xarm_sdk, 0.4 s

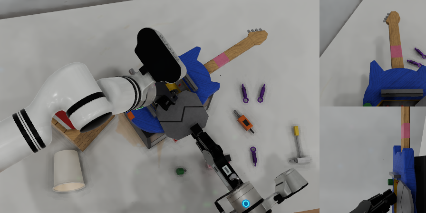R 295 -104 164, 93 36 0, -1 1 -100, 17. L 397 -69 175, 26 -45 -86, -93 -36 -9, 24. Camera 109 15 1037, 28 -6 -96, -22 -97 0
right.set_servo_cartesian([294.8, -104.1, 164.2, -90.2, 0.4, -68.7])
right.set_gripper_position(237)
left.set_servo_cartesian([397.3, -69.4, 175.3, -174.0, -30.5, -71.7])
left.set_gripper_position(332)

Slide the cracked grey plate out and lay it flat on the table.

right.set_servo_cartesian([295.0, -104.0, 164.2, -90.1, 0.3, -68.7])
right.set_gripper_position(224)
left.set_servo_cartesian([387.6, -70.9, 173.4, -174.1, -30.1, -71.7])
left.set_gripper_position(334)
